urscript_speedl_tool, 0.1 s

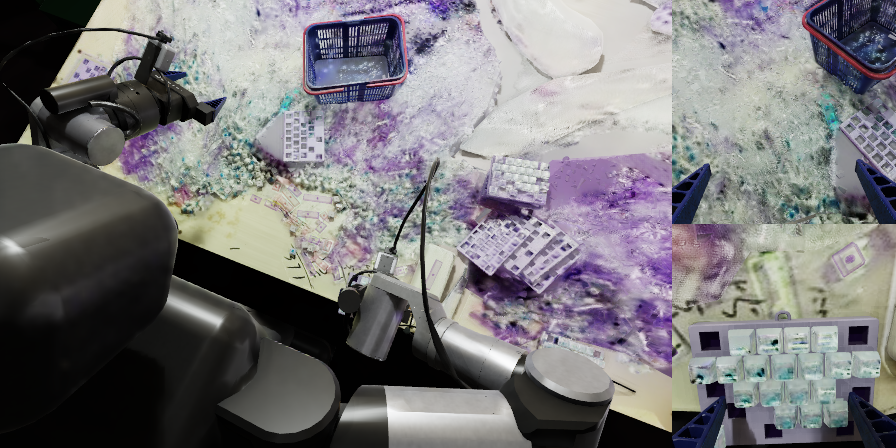R 81 889 21, 6 99 16, 95 -1 -30, 86. L -277 709 451, 44 59 67, 84 0 -55, 103. Camera 925, 0 98 22, 100 0 0

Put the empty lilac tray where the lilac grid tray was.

speedl(in_tool([0.053, 0.009, -0.125, 0.01, -0.02, 0.00]), a=5) # right
rq_move(43) # right
speedl(in_tool([-0.003, 0.063, 0.047, -0.35, -0.37, 0.43]), a=5) # left
rq_move(15) # left
